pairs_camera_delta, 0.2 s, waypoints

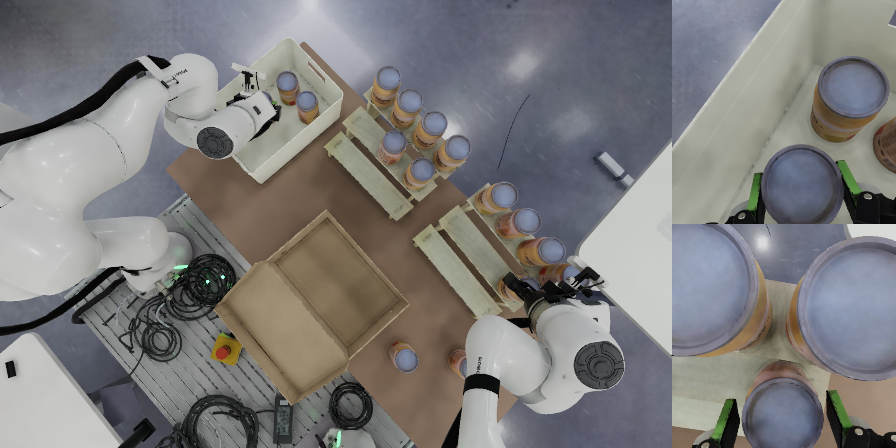R 447 153 838, 21 -15 97, 79 61 -7, 76. L -208 -342 1006, 11 -52 84, 98 18 -2, 64. Camera 1033, 1 -13 -99

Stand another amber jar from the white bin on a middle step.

R: position x=-3 y=+3 z=-17 rotation rx=+0.0 ry=+0.1 rz=+0.0 grip=-1 | L: position x=+5 y=+0 z=-19 rotation rx=-0.1 ry=+0.0 rz=+0.0 grip=-20
